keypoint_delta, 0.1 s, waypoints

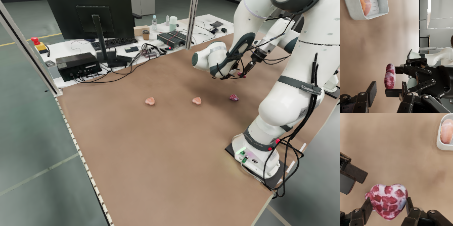R 534 541 849, -31 94 -11, 61 29 74, 60. L 470 516 840, 88 35 31, 33 -94 12, 46. Camera 673, 6 75 66, 100 -8 0

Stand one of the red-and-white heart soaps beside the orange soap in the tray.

R495498497526514531477490472 L501502500502494500500503500
